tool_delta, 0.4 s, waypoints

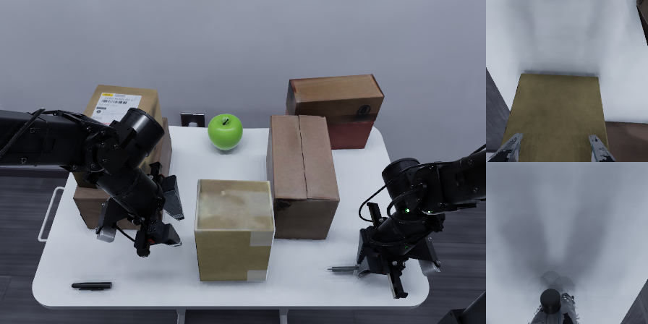R 231 672 325, -26 96 -1, 2 -1 -100, 9. L -98 593 353, 44 90 -1, -1 2 100, 44. Camera 698, 2 76 65, 100 -2 0

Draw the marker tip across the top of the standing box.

R502503510499499501491 L498503500499499501501
